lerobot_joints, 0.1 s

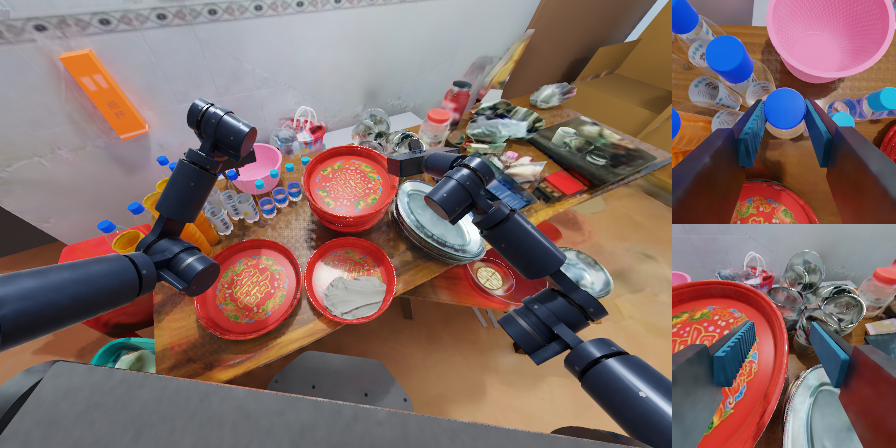R joints 151 -99 40 63 9 -58 -146, 763 -114 285, 81 31 -50, 37 -93 2, 45. L joints -135 -101 112 -80 20 108 -51, 682 409 232, 42 30 -86, 58 -82 0, 30. Torso joints 554. Base. Head 7 53. Camera 154 11 715, 60 7 -79, 12 -99 0
{"right_j1.pos": 151.3, "right_j2.pos": -99.4, "right_j3.pos": 40.2, "right_j4.pos": 62.6, "right_j5.pos": 9.1, "right_j6.pos": -58.1, "right_j7.pos": -146.4, "right_grip.pos": 48, "left_j1.pos": -134.7, "left_j2.pos": -101.2, "left_j3.pos": 112.3, "left_j4.pos": -79.7, "left_j5.pos": 19.7, "left_j6.pos": 107.5, "left_j7.pos": -51.0, "left_grip.pos": 33, "t1.pos": 554.4, "forward.pos": 0.0, "left.pos": 0.0, "turn_left.pos": 0.0, "pan.pos": 6.8, "tilt.pos": 52.6}

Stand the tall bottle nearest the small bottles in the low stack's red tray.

{"right_j1.pos": 151.3, "right_j2.pos": -99.4, "right_j3.pos": 40.2, "right_j4.pos": 62.6, "right_j5.pos": 9.1, "right_j6.pos": -58.1, "right_j7.pos": -146.4, "right_grip.pos": 47, "left_j1.pos": -135.7, "left_j2.pos": -101.2, "left_j3.pos": 112.4, "left_j4.pos": -79.8, "left_j5.pos": 19.3, "left_j6.pos": 108.6, "left_j7.pos": -50.9, "left_grip.pos": 0, "t1.pos": 554.4, "forward.pos": -0.1, "left.pos": 0.0, "turn_left.pos": 0.0, "pan.pos": 6.7, "tilt.pos": 52.5}
